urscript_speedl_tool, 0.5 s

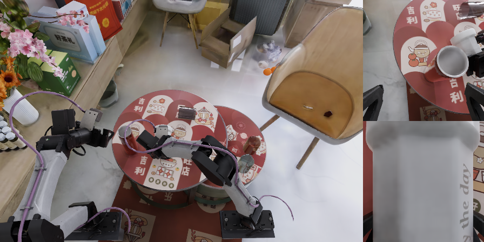R -78 942 467, 1 82 57, 100 -1 0, 78. L -305 743 426, 31 73 61, 93 -11 -34, 89. Camera 975, 1 84 54, 100 -2 0

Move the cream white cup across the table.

speedl(in_tool([-0.001, 0.000, 0.001, 0.00, 0.00, 0.00]), a=5) # right
rq_move(135) # right
speedl(in_tool([0.000, 0.000, 0.000, 0.00, 0.00, 0.00]), a=5) # left
rq_move(2) # left
